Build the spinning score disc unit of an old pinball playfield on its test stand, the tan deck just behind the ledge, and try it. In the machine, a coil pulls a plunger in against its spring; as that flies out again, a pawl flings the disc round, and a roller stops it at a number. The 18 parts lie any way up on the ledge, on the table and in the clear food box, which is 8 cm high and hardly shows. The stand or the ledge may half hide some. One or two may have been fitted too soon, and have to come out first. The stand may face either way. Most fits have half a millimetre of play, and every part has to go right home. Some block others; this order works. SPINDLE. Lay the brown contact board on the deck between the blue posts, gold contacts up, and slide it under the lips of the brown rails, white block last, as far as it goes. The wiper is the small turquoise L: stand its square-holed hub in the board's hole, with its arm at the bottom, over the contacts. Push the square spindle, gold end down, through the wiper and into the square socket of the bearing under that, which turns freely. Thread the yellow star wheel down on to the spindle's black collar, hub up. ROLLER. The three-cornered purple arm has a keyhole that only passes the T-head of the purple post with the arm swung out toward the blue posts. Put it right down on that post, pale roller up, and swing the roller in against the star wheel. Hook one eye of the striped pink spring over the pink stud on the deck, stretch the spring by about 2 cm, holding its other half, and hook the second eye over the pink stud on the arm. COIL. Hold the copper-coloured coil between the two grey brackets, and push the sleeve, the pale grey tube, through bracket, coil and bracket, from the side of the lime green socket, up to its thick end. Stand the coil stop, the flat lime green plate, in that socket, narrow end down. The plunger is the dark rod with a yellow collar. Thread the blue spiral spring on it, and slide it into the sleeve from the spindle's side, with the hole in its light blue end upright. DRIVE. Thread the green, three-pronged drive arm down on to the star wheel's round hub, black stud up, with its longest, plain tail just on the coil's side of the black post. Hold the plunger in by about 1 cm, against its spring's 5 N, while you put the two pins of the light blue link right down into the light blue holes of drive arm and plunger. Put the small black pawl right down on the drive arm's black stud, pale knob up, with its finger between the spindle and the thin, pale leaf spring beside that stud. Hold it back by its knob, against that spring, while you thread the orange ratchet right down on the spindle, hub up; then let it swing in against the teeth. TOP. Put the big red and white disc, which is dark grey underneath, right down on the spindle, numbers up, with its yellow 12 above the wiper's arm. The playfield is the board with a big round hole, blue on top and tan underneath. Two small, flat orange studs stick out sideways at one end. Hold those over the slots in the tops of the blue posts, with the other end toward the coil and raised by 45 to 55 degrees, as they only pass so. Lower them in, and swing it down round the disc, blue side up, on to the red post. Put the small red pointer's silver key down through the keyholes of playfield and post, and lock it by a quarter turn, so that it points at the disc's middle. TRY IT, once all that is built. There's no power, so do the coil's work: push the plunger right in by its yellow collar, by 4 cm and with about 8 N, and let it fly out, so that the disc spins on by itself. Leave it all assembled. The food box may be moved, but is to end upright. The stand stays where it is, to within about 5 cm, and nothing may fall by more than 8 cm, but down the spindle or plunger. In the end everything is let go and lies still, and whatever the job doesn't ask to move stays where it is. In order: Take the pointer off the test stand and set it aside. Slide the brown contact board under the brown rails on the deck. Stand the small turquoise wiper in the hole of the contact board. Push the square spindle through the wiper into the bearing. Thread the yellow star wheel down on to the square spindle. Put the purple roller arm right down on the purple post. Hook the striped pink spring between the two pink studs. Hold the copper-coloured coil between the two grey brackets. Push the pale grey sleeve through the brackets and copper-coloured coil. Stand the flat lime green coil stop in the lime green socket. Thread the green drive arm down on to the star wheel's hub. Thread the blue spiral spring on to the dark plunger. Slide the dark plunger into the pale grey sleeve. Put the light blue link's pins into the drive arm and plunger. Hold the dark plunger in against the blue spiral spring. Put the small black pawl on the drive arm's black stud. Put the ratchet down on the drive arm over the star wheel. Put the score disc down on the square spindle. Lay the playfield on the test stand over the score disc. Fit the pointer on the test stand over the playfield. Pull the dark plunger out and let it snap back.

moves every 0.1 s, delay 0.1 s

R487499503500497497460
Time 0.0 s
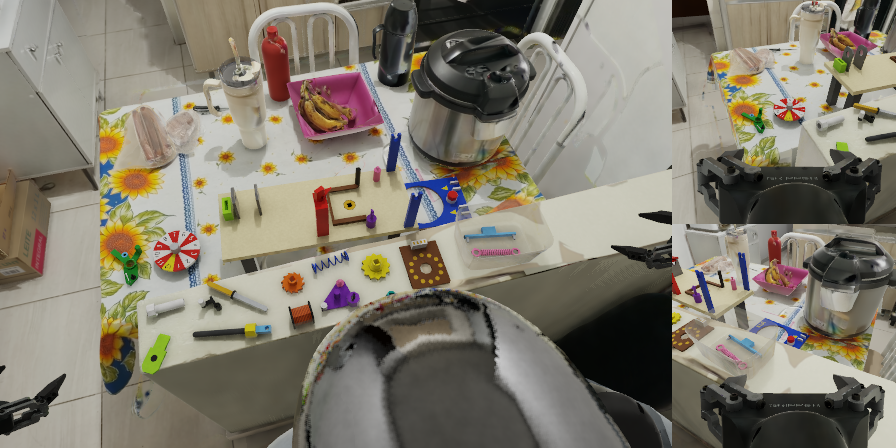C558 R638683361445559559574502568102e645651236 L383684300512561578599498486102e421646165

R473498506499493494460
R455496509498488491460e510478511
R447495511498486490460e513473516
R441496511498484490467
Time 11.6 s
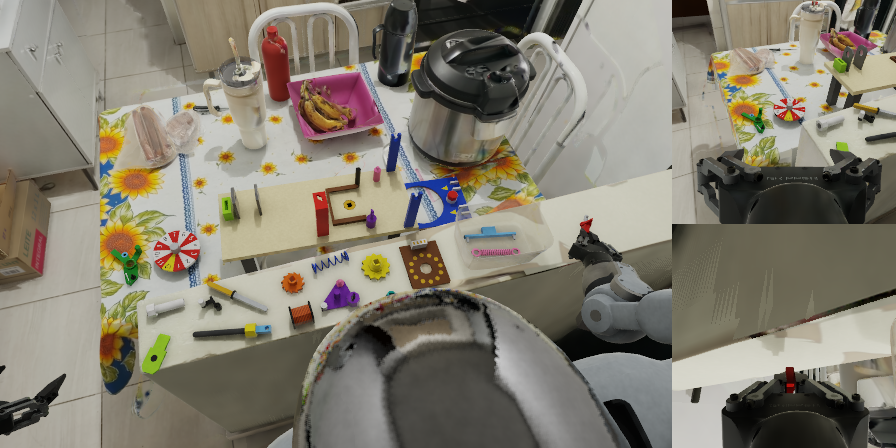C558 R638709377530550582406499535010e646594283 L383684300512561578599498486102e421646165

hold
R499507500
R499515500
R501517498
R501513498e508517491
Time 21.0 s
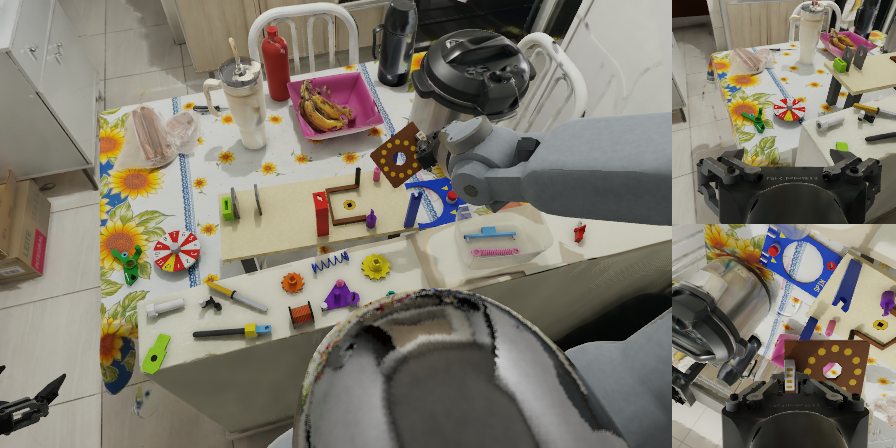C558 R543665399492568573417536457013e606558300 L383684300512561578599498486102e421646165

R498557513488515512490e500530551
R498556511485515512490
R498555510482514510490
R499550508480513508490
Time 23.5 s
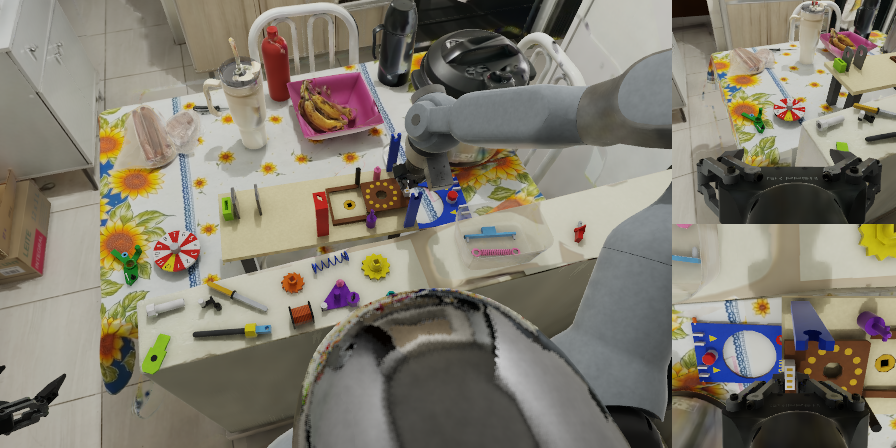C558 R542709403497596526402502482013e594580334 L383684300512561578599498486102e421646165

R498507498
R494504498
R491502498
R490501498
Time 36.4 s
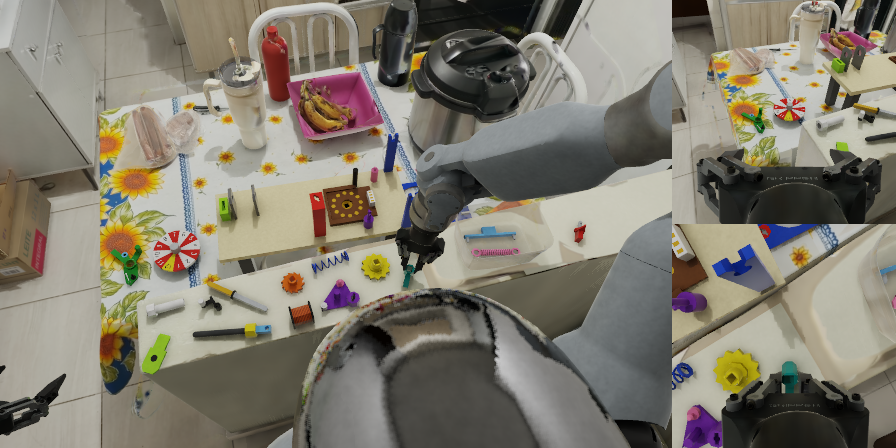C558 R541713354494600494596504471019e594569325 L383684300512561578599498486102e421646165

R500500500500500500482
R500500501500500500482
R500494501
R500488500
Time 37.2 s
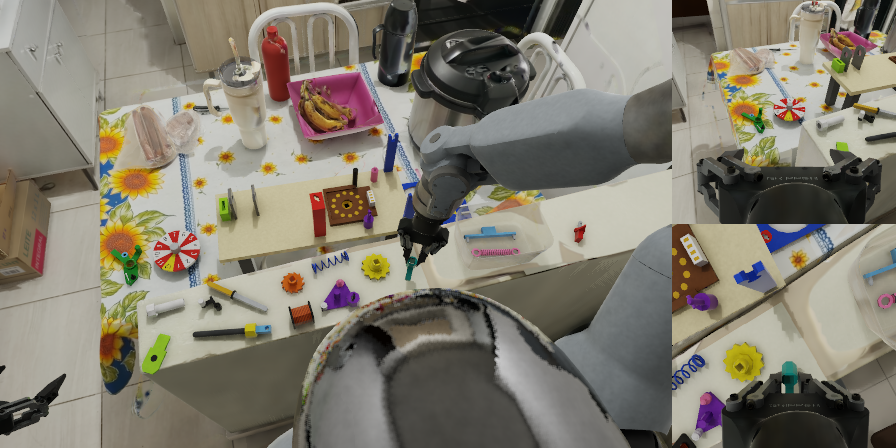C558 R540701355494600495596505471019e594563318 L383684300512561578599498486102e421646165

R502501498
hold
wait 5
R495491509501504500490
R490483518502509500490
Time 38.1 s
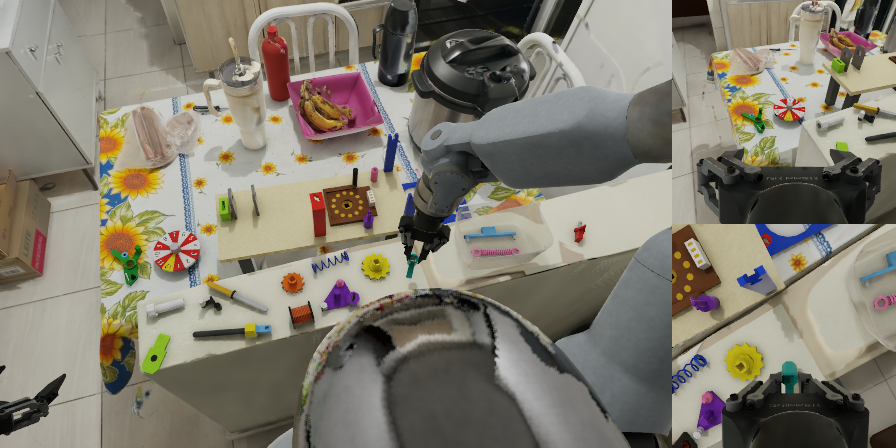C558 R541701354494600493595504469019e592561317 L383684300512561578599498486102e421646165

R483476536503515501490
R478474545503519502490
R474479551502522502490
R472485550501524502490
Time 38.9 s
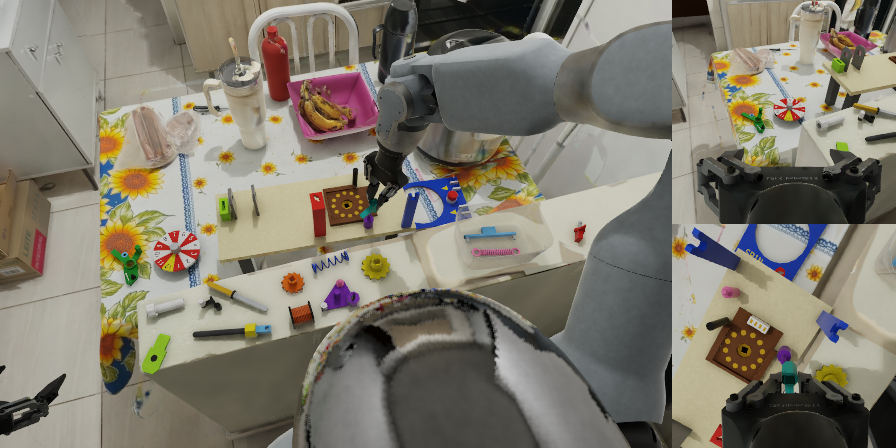C558 R519693385484599497560507420019e578568329 L383684300512561578599498486102e421646165

R474526532494519505490
R479524527495514505490
R486518518496509503490
R492514512498506502490
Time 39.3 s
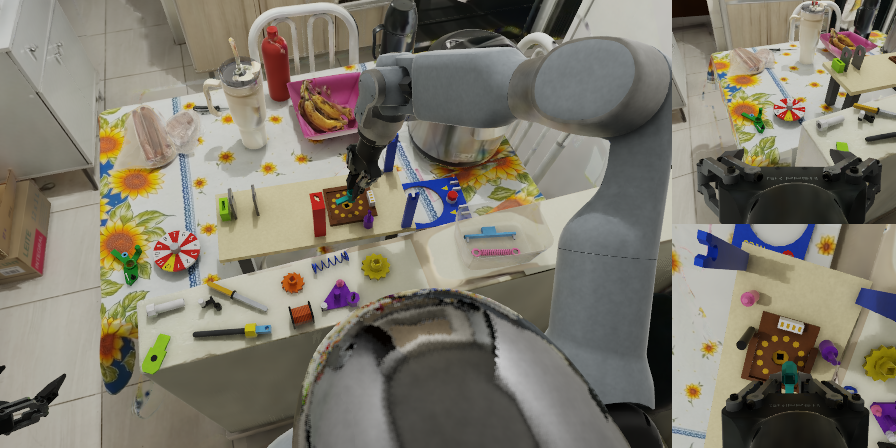C558 R510702395477597492542502409019e575580339 L383684300512561578599498486102e421646165

R495506506499503501490e505512507
R498502503e506508504
R500500502
R501500502
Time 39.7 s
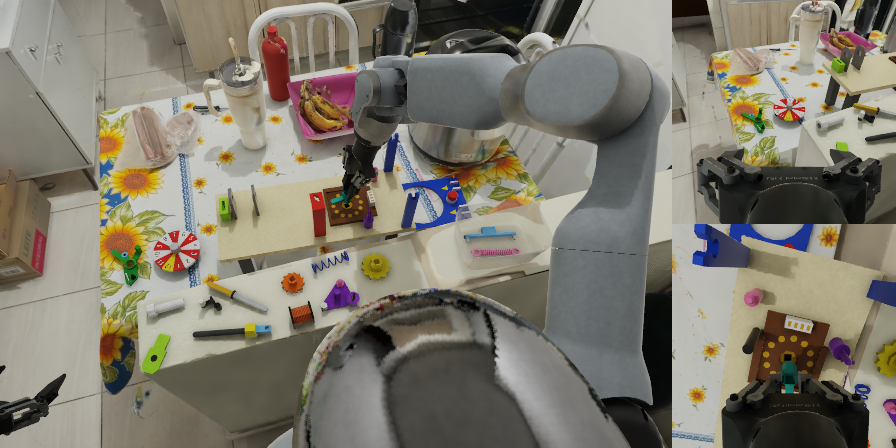C558 R508703396476597492540502408019e575584342 L383684300512561578599498486102e421646165

R502500502
R501500502
hold
hold
hold
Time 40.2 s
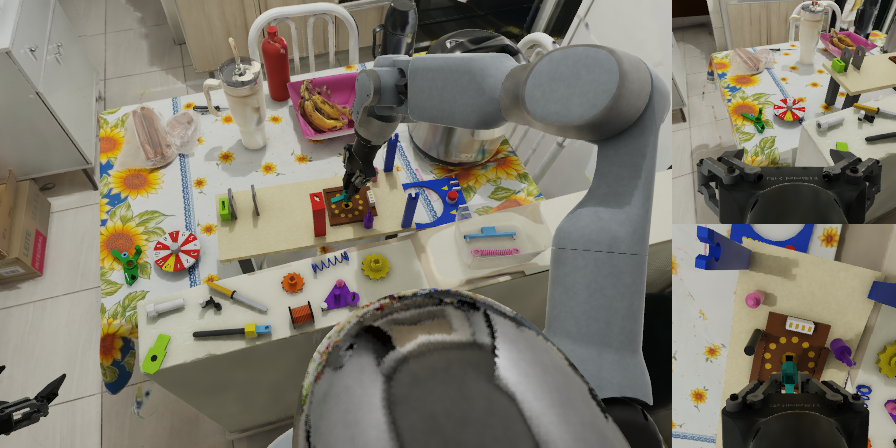C558 R509704396476597492539502408019e575584342 L383684300512561578599498486102e421646165

R500502500
R500504500
R500505500
R500504500
R500504500e508507503
R500505500e509509504
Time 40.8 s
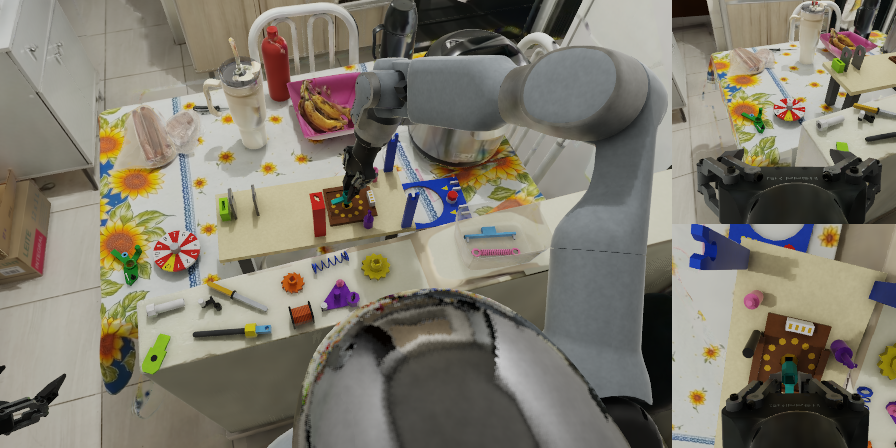C558 R509705397477597492539502408019e575585343 L383684300512561578599498486102e421646165

R498506498
R499505499
R500505500
R499505501
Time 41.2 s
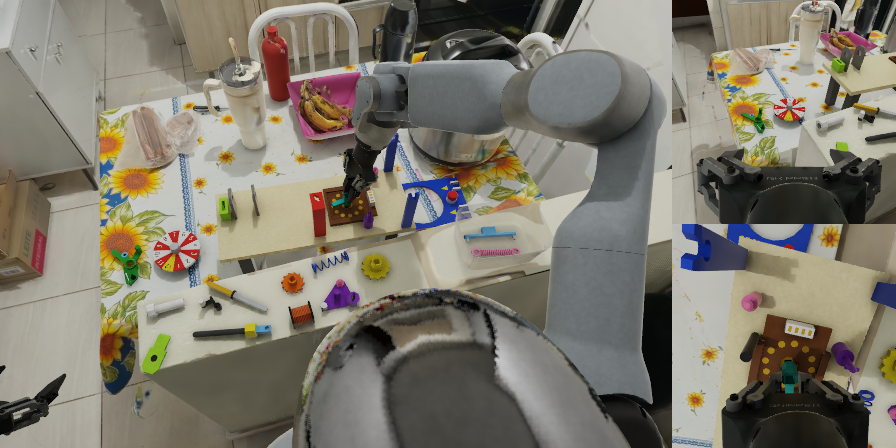C558 R509707396476597492539502408019e577588344 L383684300512561578599498486102e421646165

R500505500
R500505500e506507503
R500504500e506507503
R499503498
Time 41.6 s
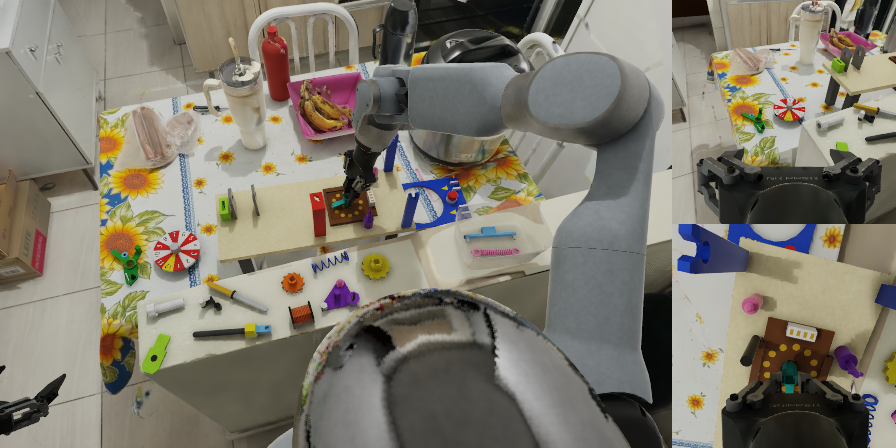C558 R509709396476597492539502408019e578589344 L383684300512561578599498486102e421646165

R499501499
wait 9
R500500500500500501521
R500500500500500501521
R500500500500500500518
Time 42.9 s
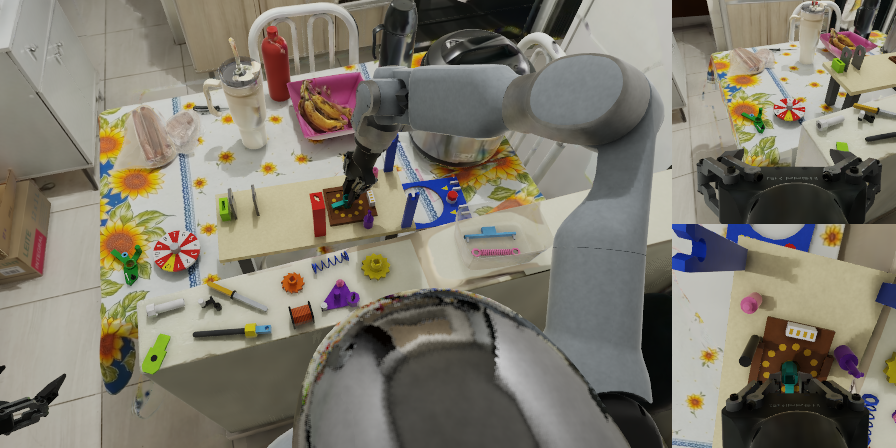C558 R509709396476597492539502408026e579590345 L383684300512561578599498486102e421646165

R499499500500500500506
hold
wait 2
R502493501
R503486502
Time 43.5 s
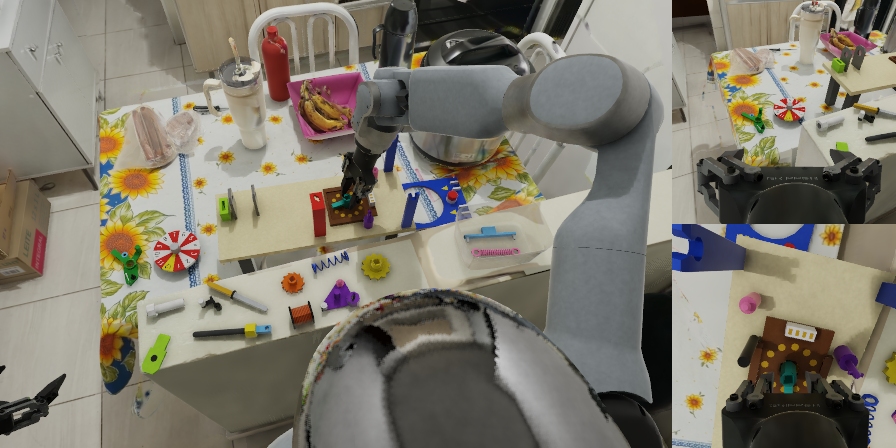C558 R509709396476597492539502408038e579589344 L383684300512561578599498486102e421646165

R507474504
R509465505
R506472500500507501492
R501485493499513501492
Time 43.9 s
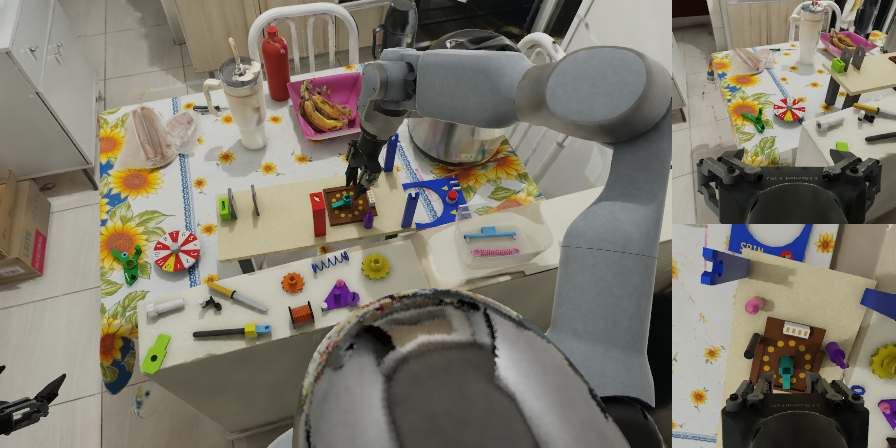C558 R511698397475597493535502407036e582585341 L383684300512561578599498486102e421646165

R499493482496519501494
R498491478495524502500
R497490477495525502500
R496491475495525502500
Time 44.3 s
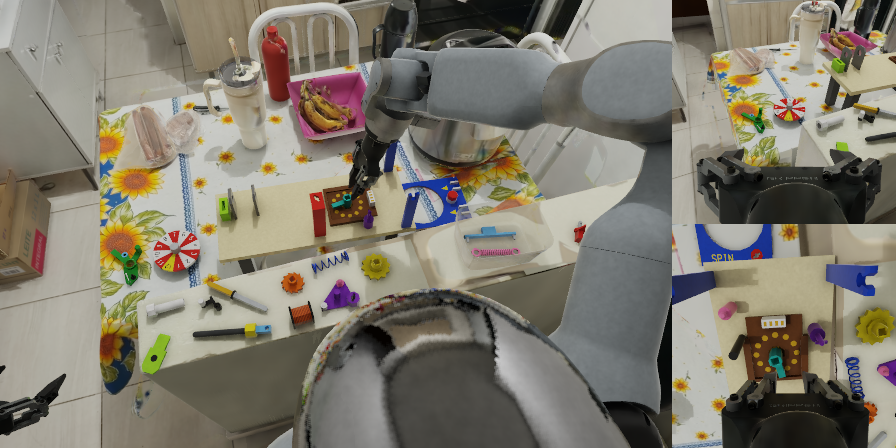C558 R510695390471596496503496400031e588581337 L383684300512561578599498486102e421646165

R494493475494524503500
R494493475494524503500e507484485
R493494476494524503500e499479484
R495495477494524501500
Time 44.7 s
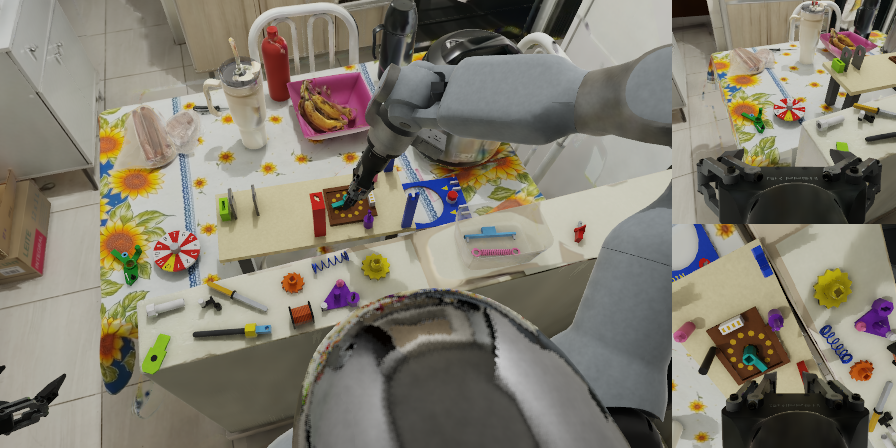C558 R507691382465594498471488405031e594577333 L383684300512561578599498486102e421646165

R495497476493524502500
R493497476493523503500e492479484
R491496476493523503500e485474482
R493498479493523502500
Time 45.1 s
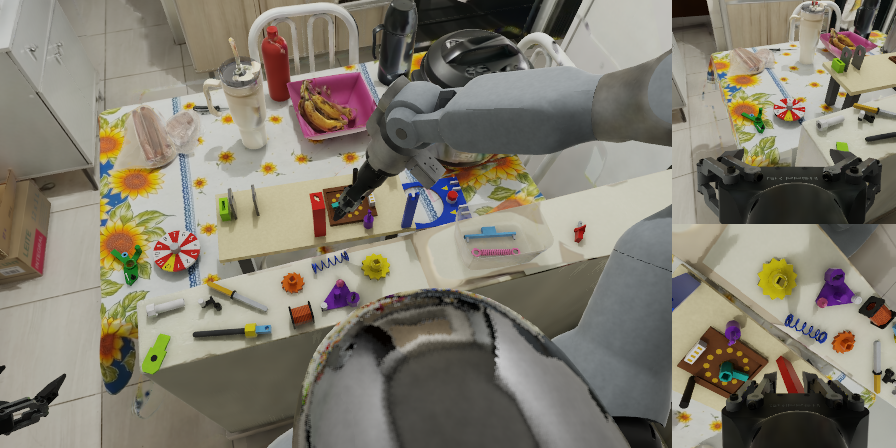C558 R503689373461592503437475427031e593570326 L383684300512561578599498486102e421646165

R492499478492523504500
R491499479492523504500
R490499478492523504500e491486488
R490499478492523504500
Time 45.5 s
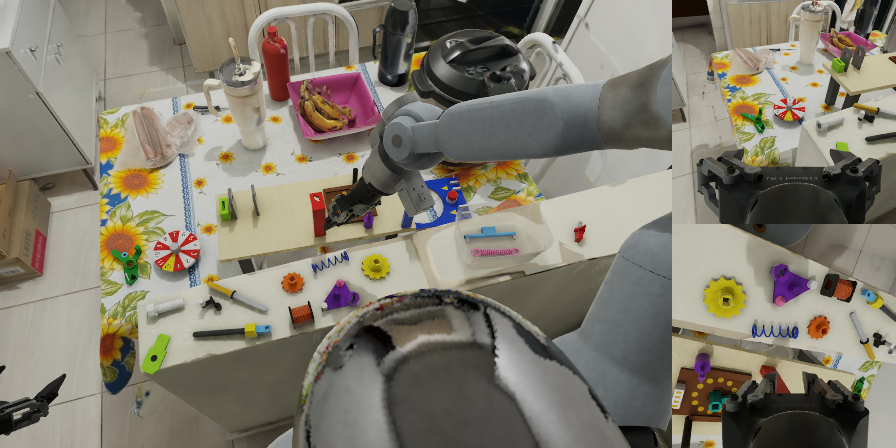C558 R498688365456589506418462456031e590564321 L383684300512561578599498486102e421646165

R490501478491523504500
R489501479490522505500
R487501479490522505500e504500499
R487501480490522506500e506503501
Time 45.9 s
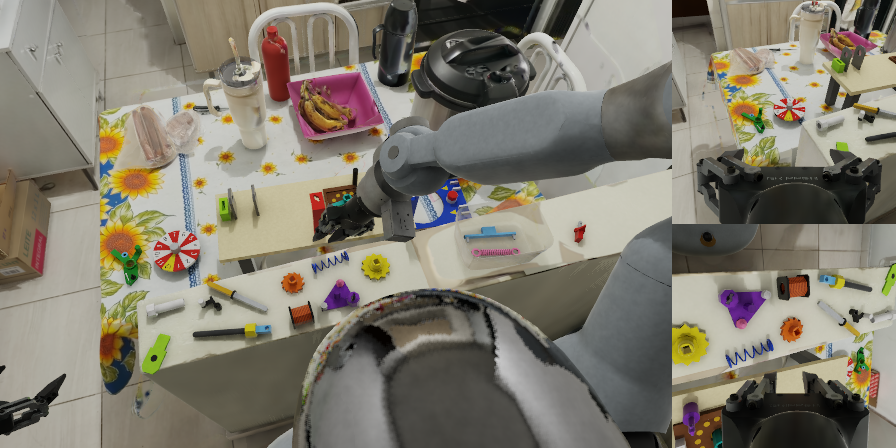C558 R494687357452587510412453493031e588561318 L383684300512561578599498486102e421646165

R485501478490522507500
R486503478489522507500
R485504478489521507500
R484504480489521507500
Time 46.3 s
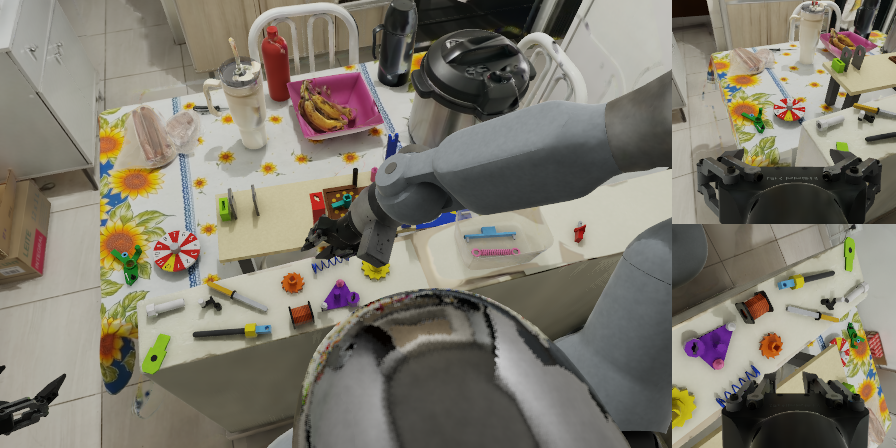C558 R488688350447584514421445529031e589563320 L383684300512561578599498486102e421646165

R484504480488521507500e508515515
R484504480488521508500e509519518
R482505480488520509500
R482506481488520509500
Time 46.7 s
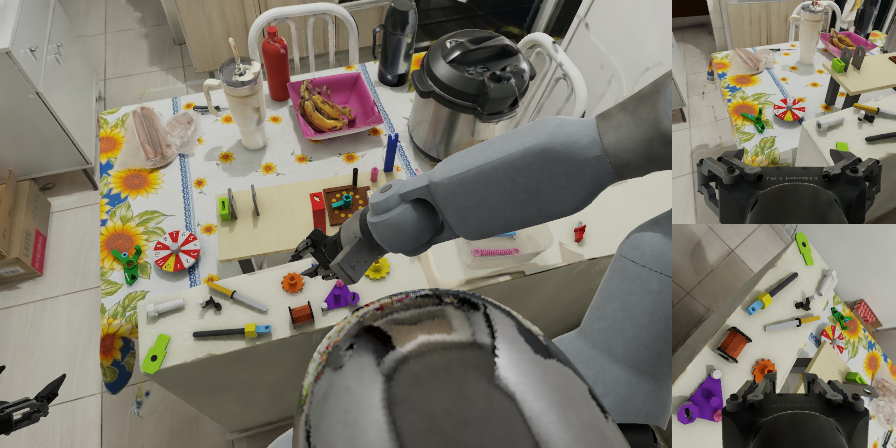C558 R482689344443581517439445557031e591567325 L383684300512561578599498486102e421646165

R482508483487520509500
R482509483487519509500
R482510485486520509500
R482511485486520510500
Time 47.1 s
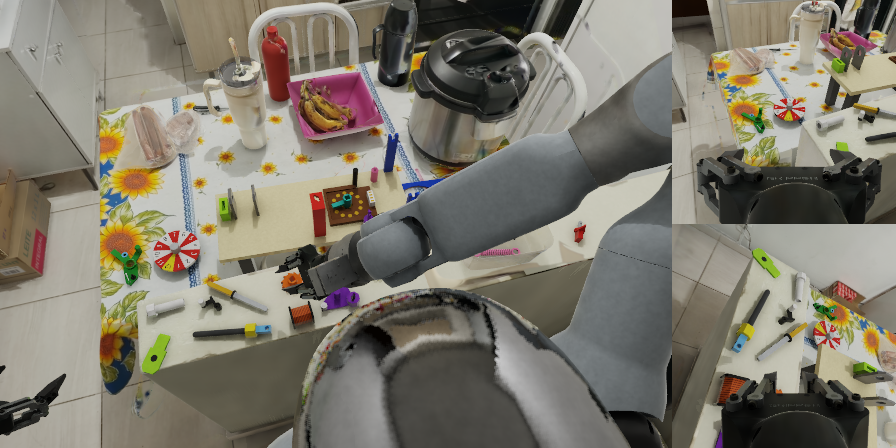C558 R474692339438576521472453584031e589578334 L383684300512561578599498486102e421646165

R482513487486519510500
R482515487486518510500
R482516492486518511500
R483518495485518511500
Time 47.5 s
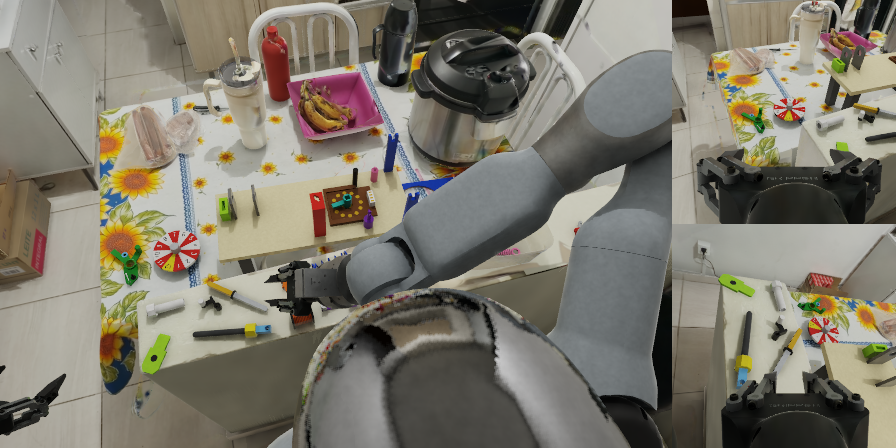C558 R467697335434571525503469595031e585591343 L383684300512561578599498486102e421646165

R485519501485519511500
R486519504485519511500
R490518505486516509500
R492515506489513508500e504537508
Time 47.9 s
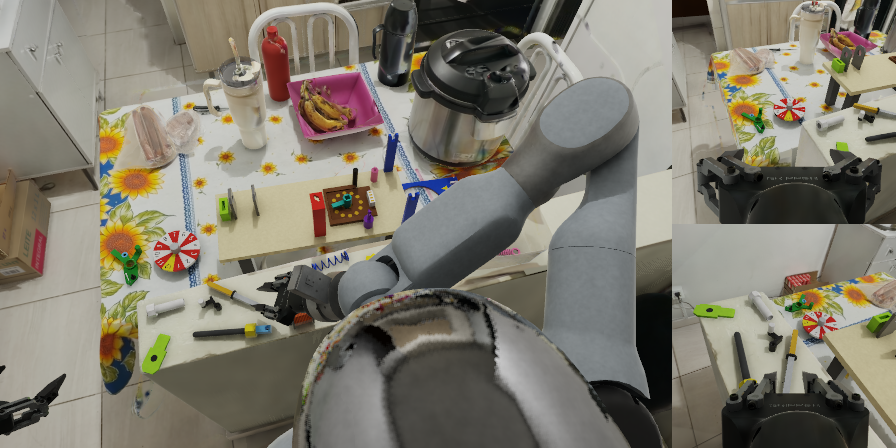C558 R462704336431567528531492595031e583606350 L383684300512561578599498486102e421646165

R495509507493509506500e505527505
R498507505495506504500
R499503504497503502500
R500502502
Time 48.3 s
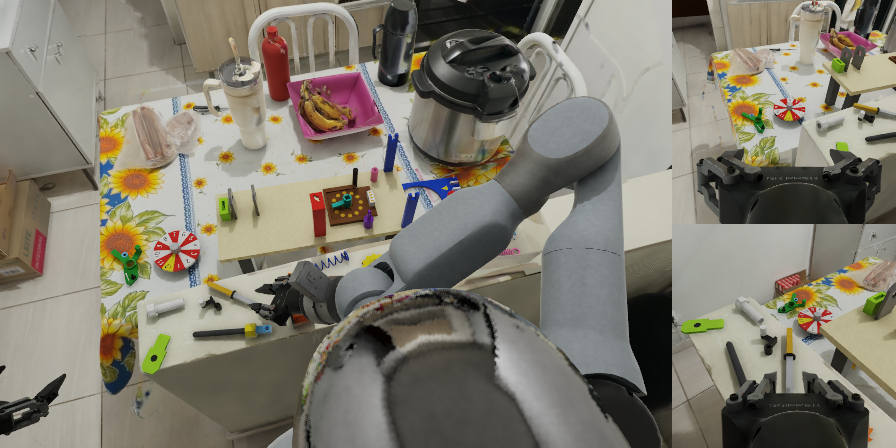C558 R461707338430565529539501592031e584614352 L383684300512561578599498486102e421646165

hold
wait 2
R490509505
R480519509
R480518508
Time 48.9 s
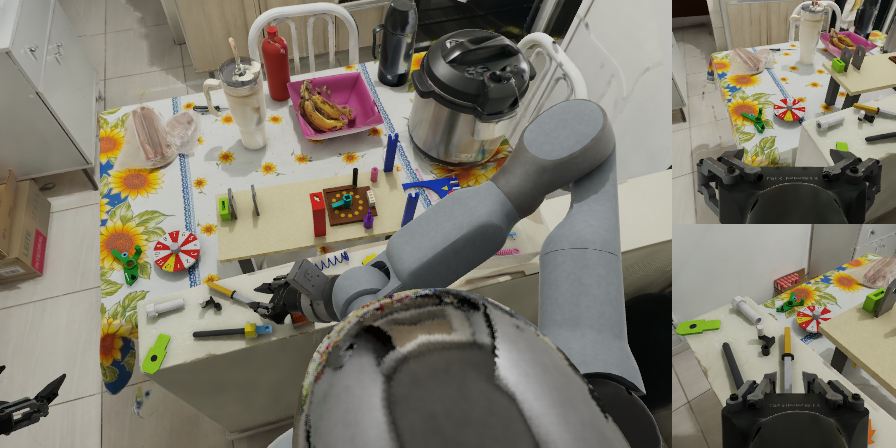C558 R457710339430565529540502592031e582616352 L383684300512561578599498486102e421646165

R486513506
R490509505
R490509504
R493507502501500500486
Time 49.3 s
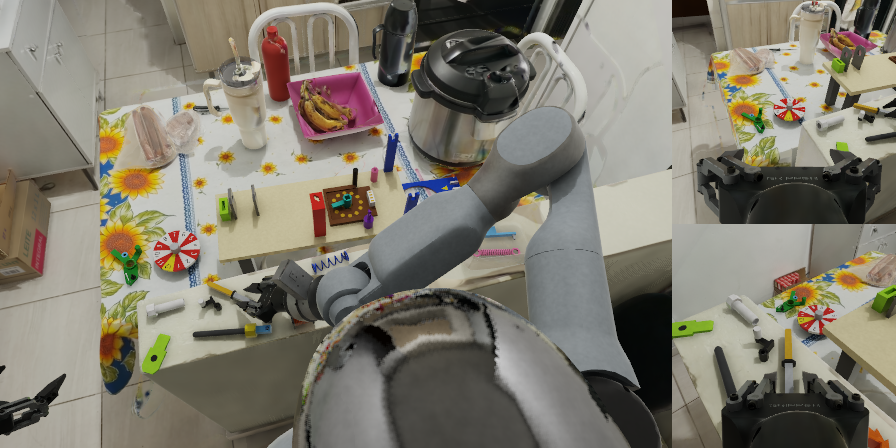C558 R453714341430565529540502592031e576620354 L383684300512561578599498486102e421646165

R496504501501500500486
R499502500500500500473
R499501500500500500480
R499501500500500500489
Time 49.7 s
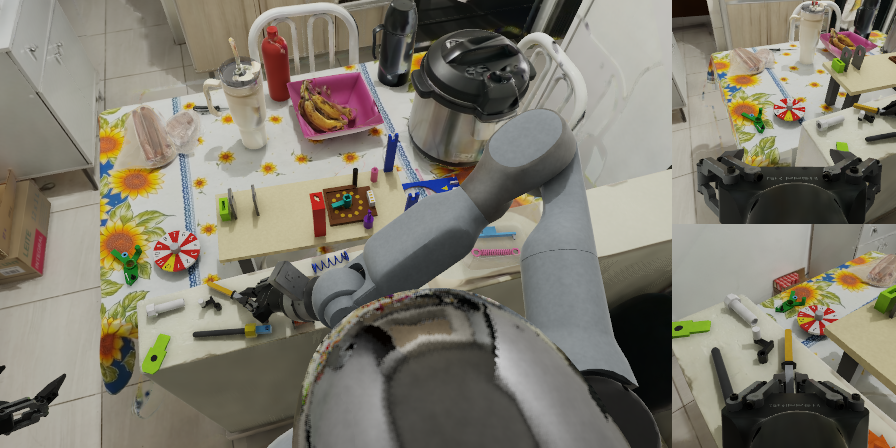C558 R452715342430565529540501592010e575621354 L383684300512561578599498486102e421646165

R500501500500500500491
R500501499500500500491
R500501499500500500491
R500495499
R500489499
R500473500
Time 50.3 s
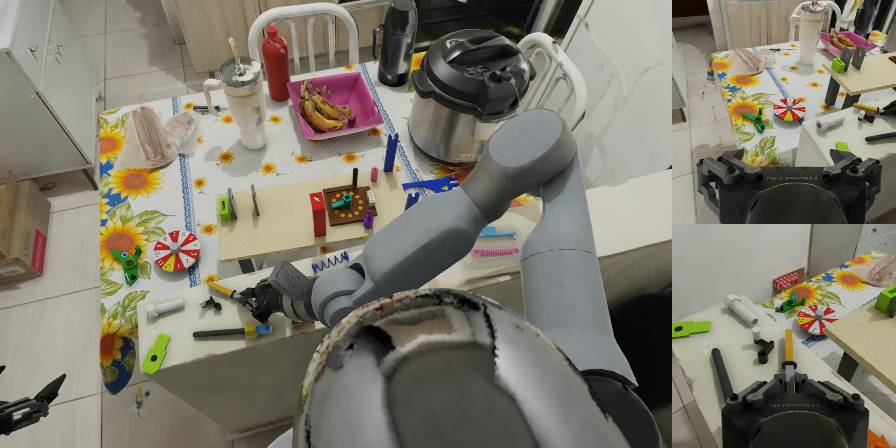C558 R451714341430565529540502592010e575619354 L383684300512561578599498486102e421646165

R500460501
R499470502e511489497
R499487501e507500499
hold
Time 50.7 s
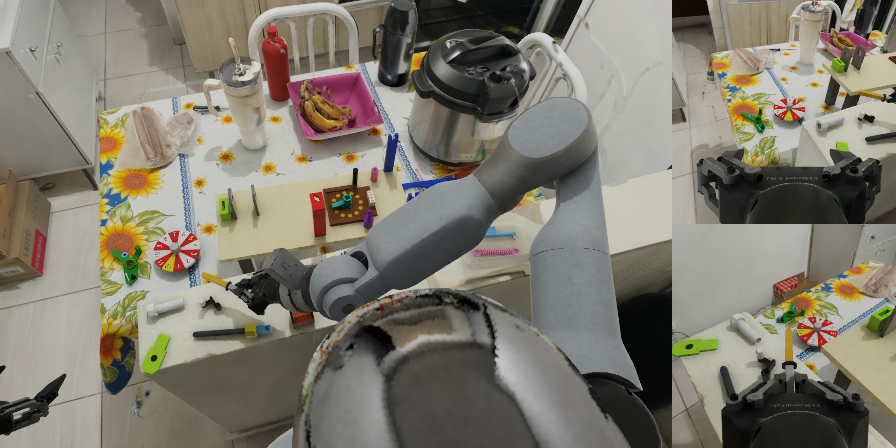C558 R451705342430565529540502592010e578615353 L383684300512561578599498486102e421646165

R500498499
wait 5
R500493506505497497491
R501487511510493494491
R501478518515489492491
